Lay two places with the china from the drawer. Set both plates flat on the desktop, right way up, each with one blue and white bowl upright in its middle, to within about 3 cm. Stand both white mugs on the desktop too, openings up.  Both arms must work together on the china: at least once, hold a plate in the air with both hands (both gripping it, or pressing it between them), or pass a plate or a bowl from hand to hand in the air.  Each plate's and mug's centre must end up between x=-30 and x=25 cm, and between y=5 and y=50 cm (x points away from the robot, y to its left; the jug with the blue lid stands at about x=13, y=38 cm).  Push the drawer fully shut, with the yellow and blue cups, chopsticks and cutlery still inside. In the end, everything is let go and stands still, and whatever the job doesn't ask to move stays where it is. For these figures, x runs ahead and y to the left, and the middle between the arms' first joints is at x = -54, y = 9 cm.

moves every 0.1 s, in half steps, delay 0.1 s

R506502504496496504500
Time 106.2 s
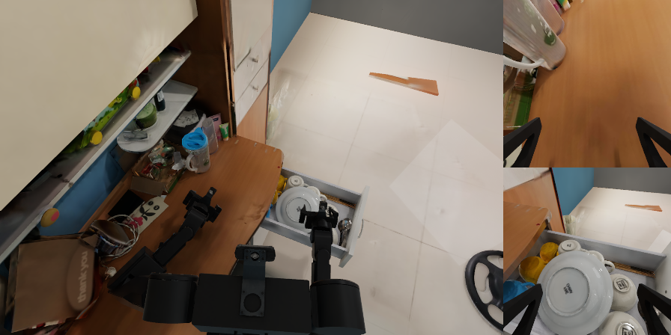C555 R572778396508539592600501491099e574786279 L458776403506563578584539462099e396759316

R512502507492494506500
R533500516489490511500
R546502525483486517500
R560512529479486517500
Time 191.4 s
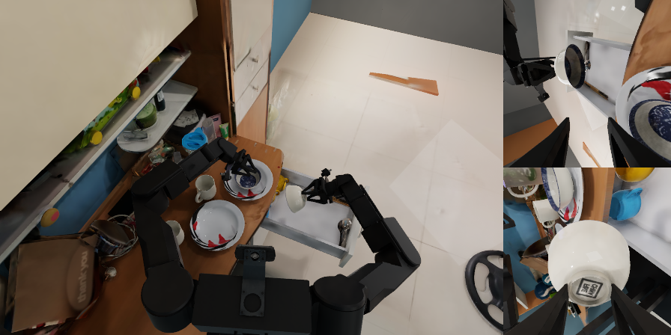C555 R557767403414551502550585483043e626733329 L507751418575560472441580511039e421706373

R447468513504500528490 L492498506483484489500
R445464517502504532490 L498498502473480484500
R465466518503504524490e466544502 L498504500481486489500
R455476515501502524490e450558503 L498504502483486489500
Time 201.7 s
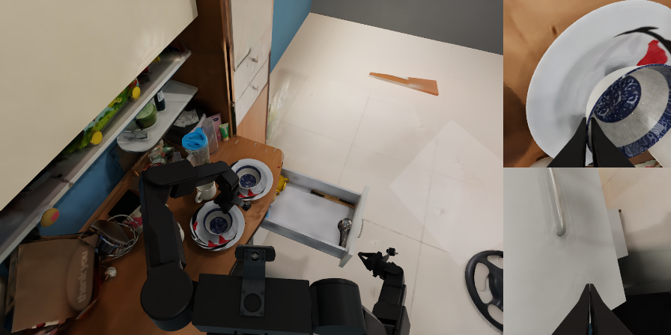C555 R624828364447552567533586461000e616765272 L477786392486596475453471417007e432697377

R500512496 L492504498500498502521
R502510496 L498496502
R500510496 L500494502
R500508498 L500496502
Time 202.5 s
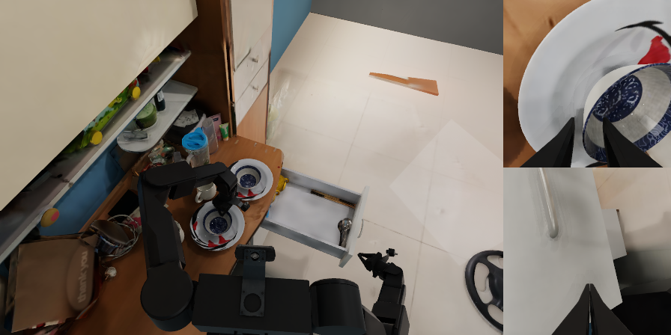C555 R624829363447553567533585459000e616765273 L476787392486596474455471416029e431698377

L505464512
L505464514
L502476506
L502484502
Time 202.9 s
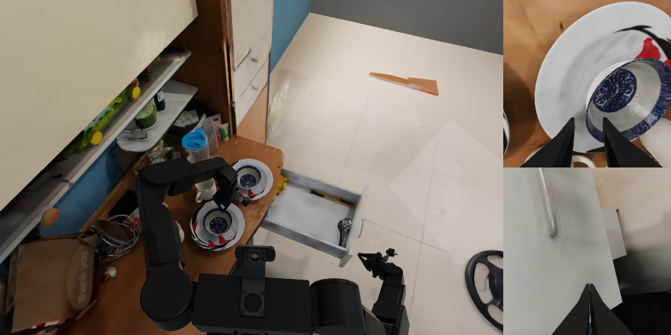C555 R624830363447553567533585459000e616765273 L477781394487596475455472415029e431694377

L502484502
L502484504
L504484504
L506484502
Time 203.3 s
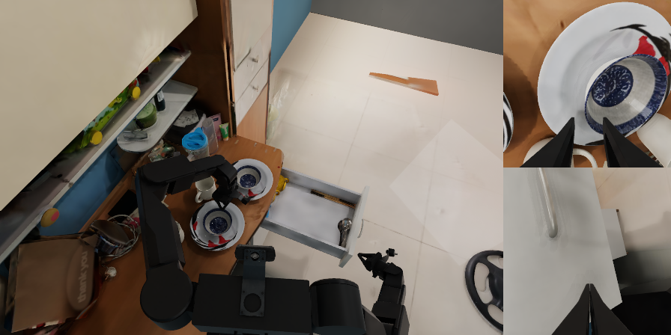C555 R624830363447553567533585459000e616765273 L477778394487596474456471415029e431692377

L504488502e504498502
L506492502e504502502
L512496499
L508500498
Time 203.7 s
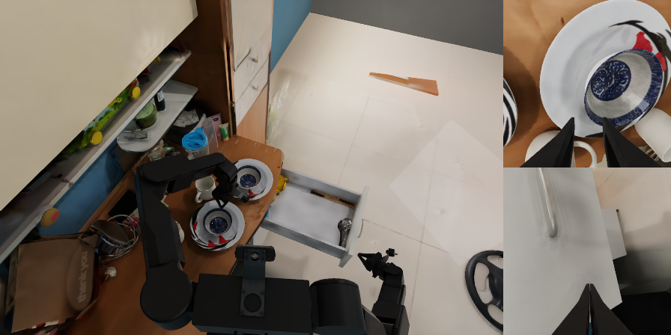C555 R624830363447553567533585459000e616765273 L476776395485596475455472415029e431691377

L508502498
L506502498
L506502498
L506502498
L506502498
L506502498
L506502498
L504502498
hold
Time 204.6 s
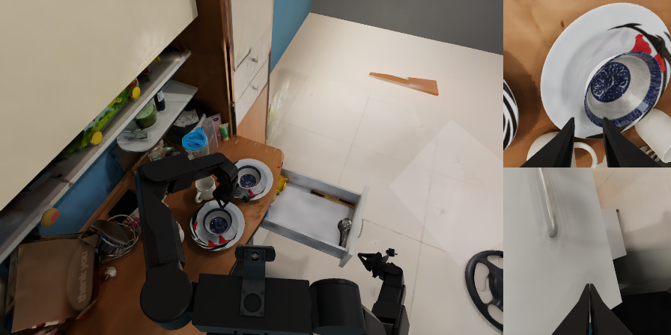C555 R624830363447553567533585459000e616765273 L477776395486596475455471416029e431691377

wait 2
R494500502 L498492500
R486500505 L494484500
R471498512 L484466503500500500512
R455496517 L474448504502502500512
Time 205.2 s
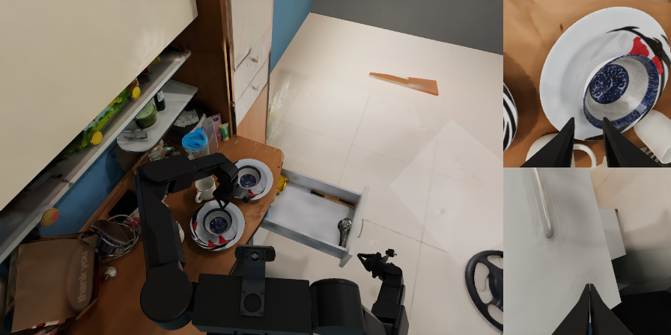C555 R623830363448554566533584458000e615765273 L478775394487595473455470416031e431690377

R445492521504494500500 L465436510504500502517
R441494519504494500500 L460436502502500502511
R435496522 L460448500502502504516
R423494525502494502500 L466452498500500502511
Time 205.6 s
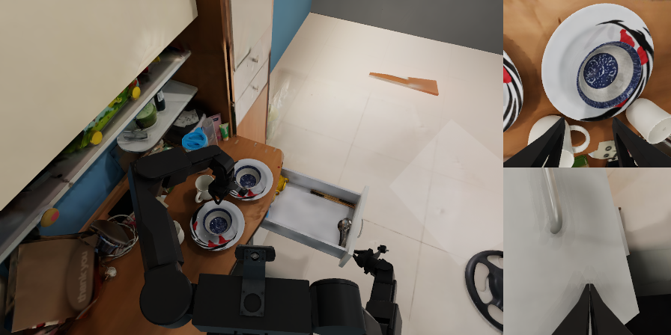C555 R616831368448554566533584458000e612768273 L474764396487596474455471416052e429682375

R402492530506490506500 L472468498500500502506
R394494532506488506500 L478480499
R402494532504488506500 L484490495
R406492532506490506500 L486492495
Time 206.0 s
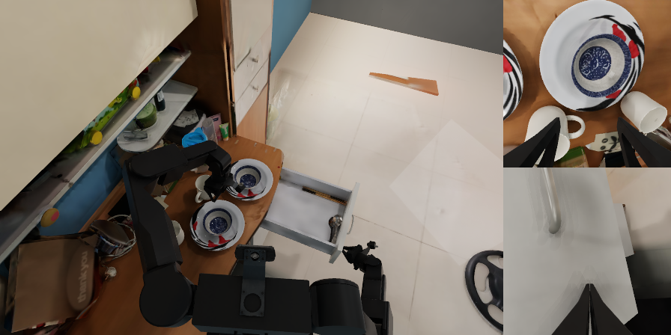C555 R604831372447553566534585459000e608771274 L472759396487596474455471416059e428678374

R408492531506492504500 L486492495
R404492534504492506500 L486494497
R425490524504492506500 L486494497
R425490526506492506500e463522514 L486494497
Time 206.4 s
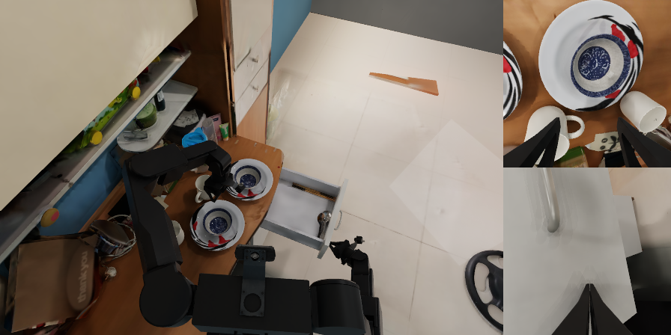C555 R591831377444552565534586461000e603774276 L472759396487596474454471416059e428677374

R423492526504492502500e461522516 L490494499
R412488535504494506500 L494498498
R428484528506494506500
R428486528506492506500
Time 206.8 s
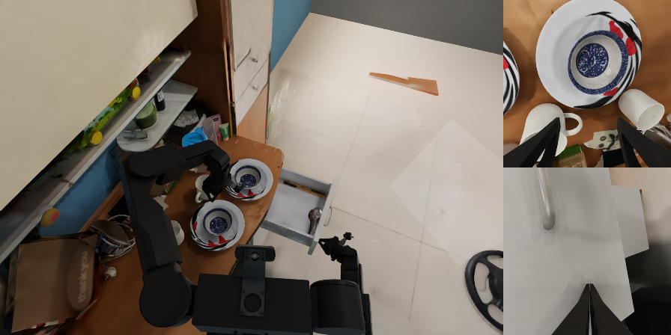C555 R580832381442551563534586462000e598778280 L470758396487596475455471416059e427676373

R426486530506492504500
R414486537506492504500
R426486528506494506500
R426484528506494506500
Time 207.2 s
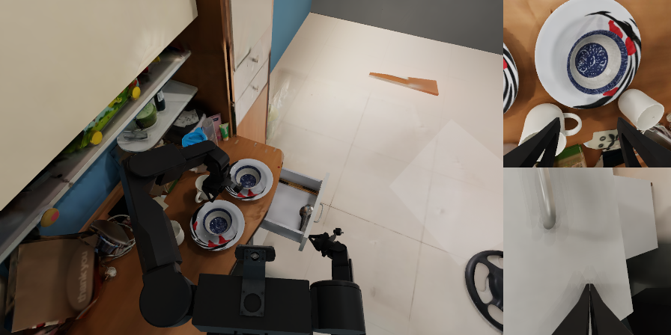C555 R570832386439550562535587464000e594780283 L470758396486596474455471416059e426676373

R428486530506494504500
R416486535506494504500
R430486528504494506500
R428486528504494506500
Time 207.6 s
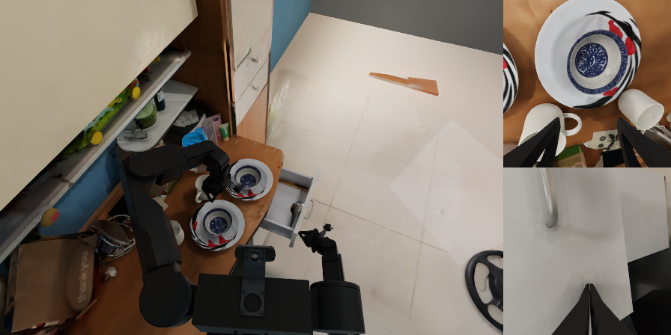C555 R559832390437549561535587466000e589782288 L470758396486596474455471416059e426676373

R430490530504494504500
R416490535504494504500
R432490528504496506500
R429488526504496506500
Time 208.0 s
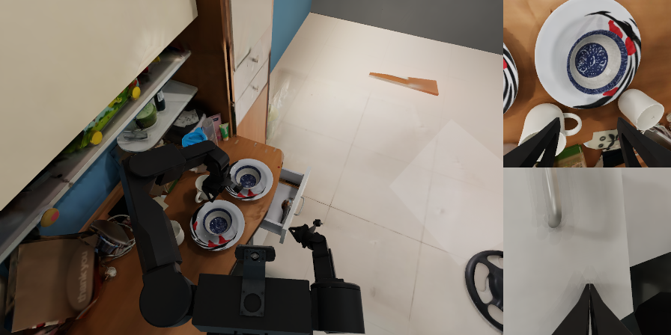C555 R548831395435547560535588468000e584783293 L470758396486596474455471416059e426676373

R431492526502494504500
R420492533502494504500
R408492535504494506500e446506541
R406490534504494506500
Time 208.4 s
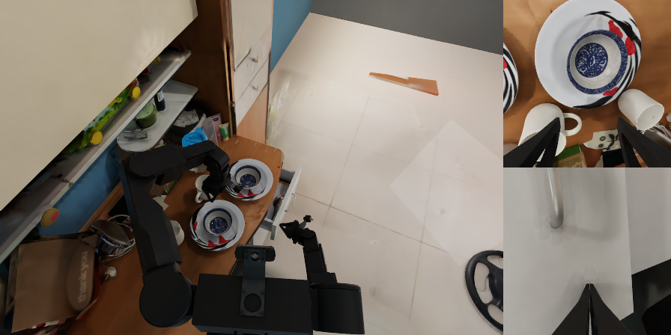C555 R537831400433546559535589470000e578784298 L470758396486596474455471416059e426676373

R433490522502496506500
R445490517502494504500
R451494517
R449496519
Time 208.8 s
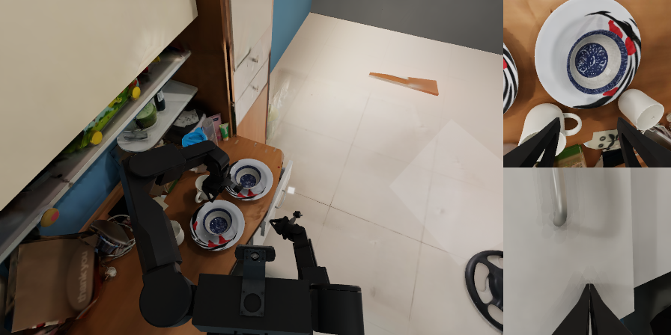C555 R526831404431544558535590472000e572784304 L470758396486596474455471416059e426676373

R445492517502496506500
R449492515502496506500
R455492513
R457492513502496502500
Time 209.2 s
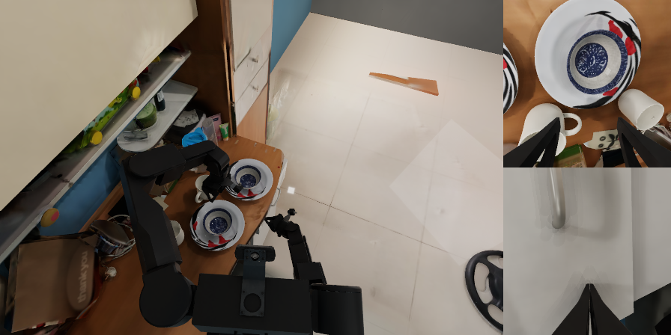C555 R520831407430543557534590473000e569784308 L470758396486596474455471416059e426676373

R459492510
R466492508
R474492504e501496514
R500500500500500500500
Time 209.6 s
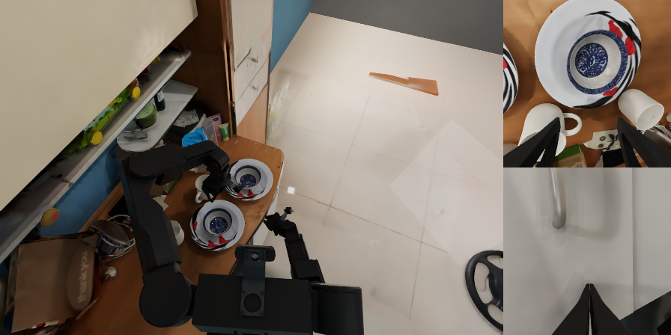C555 R517831408430543557534590473000e567783310 L470758396486596474455471416059e426676373

R500500500500500500500
hold
hold
hold
hold
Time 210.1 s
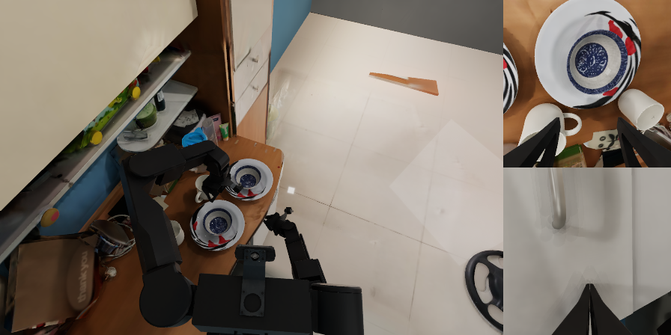C555 R517831409430544557534590473000e569783311 L470758396486596474455471416059e426676373

hold
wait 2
R510496495
R521494489
R549490477
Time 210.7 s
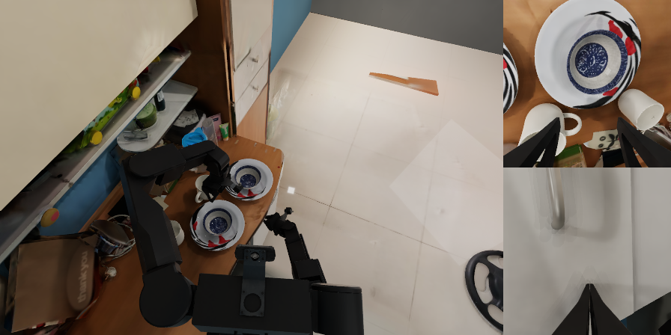C555 R517831408430543557534590473000e569783310 L470758396486596474455471416059e426676373

R568486470
R568496472502500498500
R565494480502502498536
R553492483502502500536
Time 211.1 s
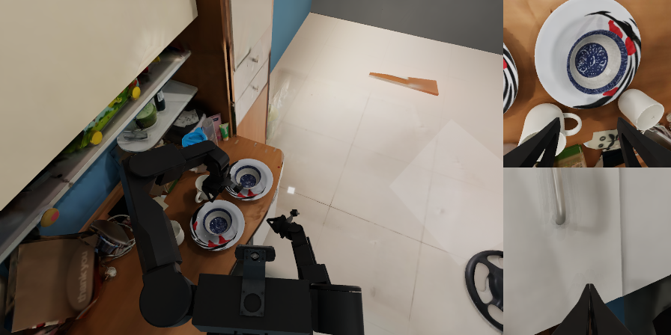C555 R524829404429543556534590474006e574783305 L470758396486596474455471416059e426676373

R551490483502502500524
R549498481500502498505
R545498485
R533498490
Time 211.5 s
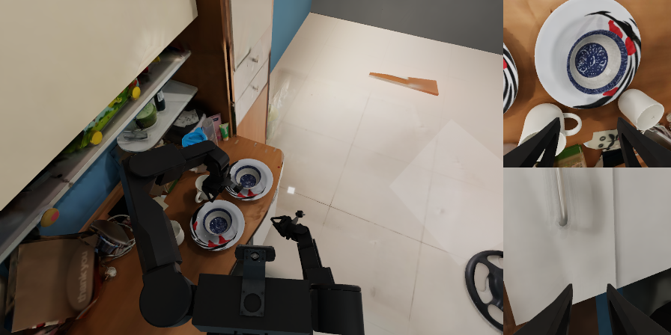C555 R530827402428542556533591475035e577783302 L470758396486596474455471416059e426676373

R531500490500502498525
R531498488500502498525
R535498488500502498516
R537500486
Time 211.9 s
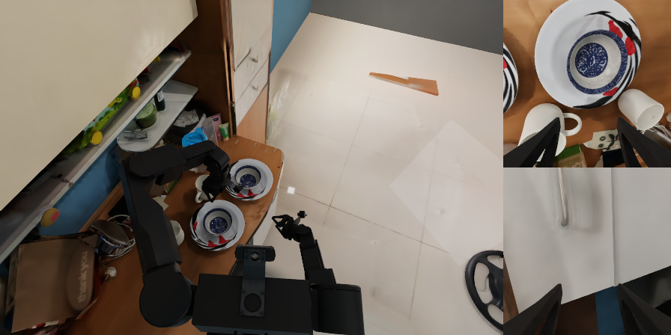C555 R532827401428542555533591475058e579783301 L470758396486596474455471416059e426676373

R535500488
R527502490
R522502493
R520502495
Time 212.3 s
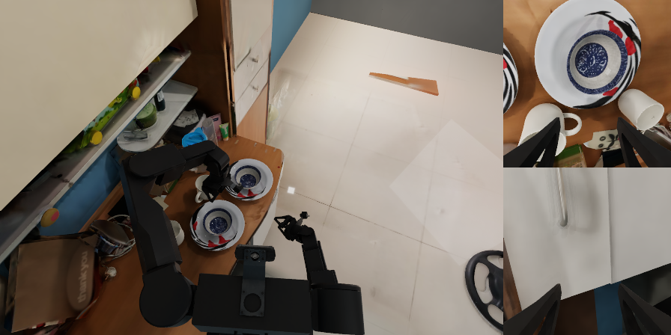C555 R534826400428542555533591475059e580783299 L470758396486596474455471416059e426676373

R520502495
R520502495
R520502495
R516502495
R510500497
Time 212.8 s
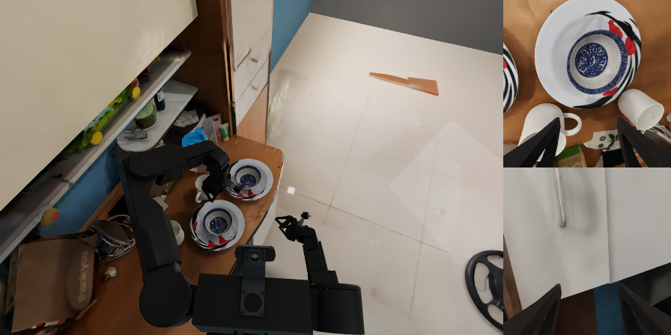C555 R536826399429542556534591475059e581783299 L470758396486596474455471416059e426676373

hold
hold
hold
hold
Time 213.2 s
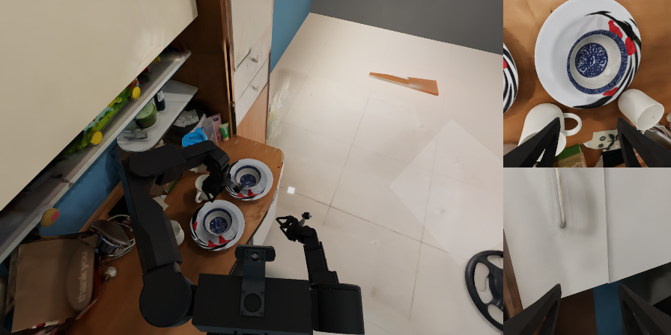C555 R536826399429542556534591475059e581783298 L470758396486596474455471416059e426676373

hold
hold
hold
hold
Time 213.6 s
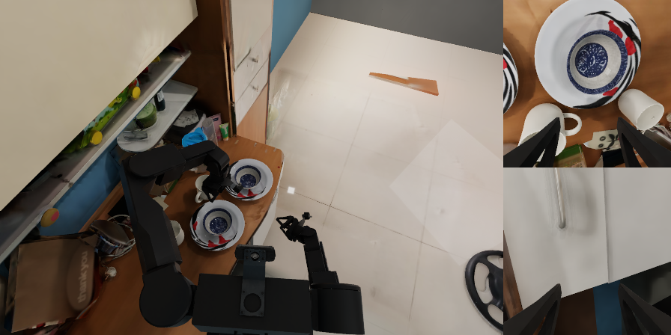C555 R537826399429542556534591475059e581783298 L470758396486596474455471416059e426676373

hold
hold
hold
hold
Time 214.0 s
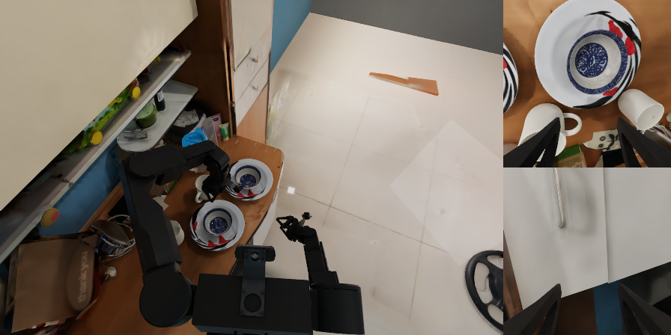C555 R537826399429542556534591475059e581783298 L470758396486596474455471416059e426676373

hold
hold
hold
hold
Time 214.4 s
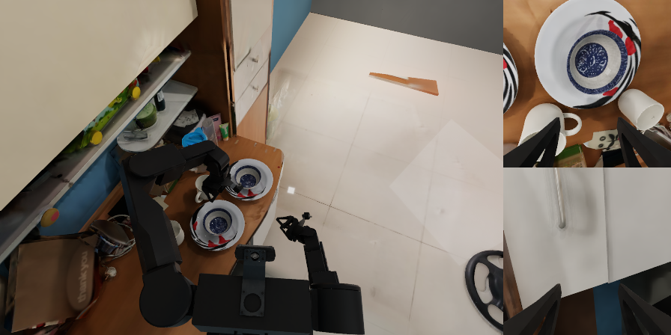C555 R537826399429542556534591475059e581783298 L470758396486596474455471416059e426676373

done
